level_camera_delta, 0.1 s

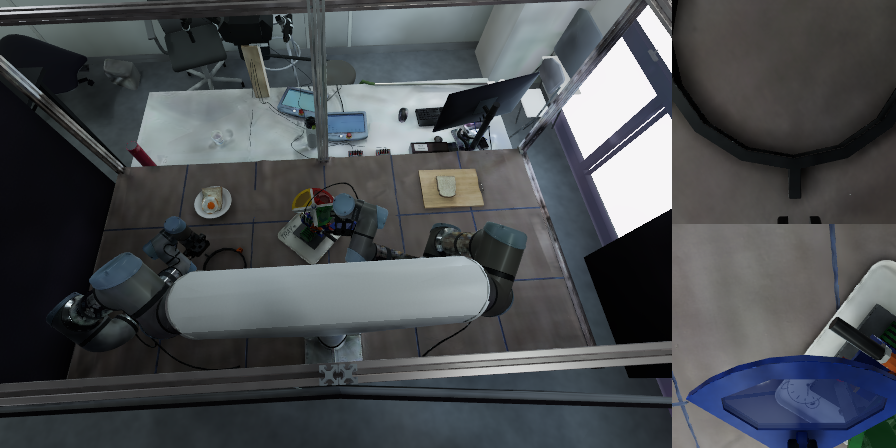R 44 1317 642, 7 95 30, -99 4 9, 8. L -685 1597 593, 0 100 0, -56 0 -83, 16. Camera 1651, 0 91 42, 100 0 0

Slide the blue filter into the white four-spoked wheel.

R480501507502507499492 L500500500500500500499
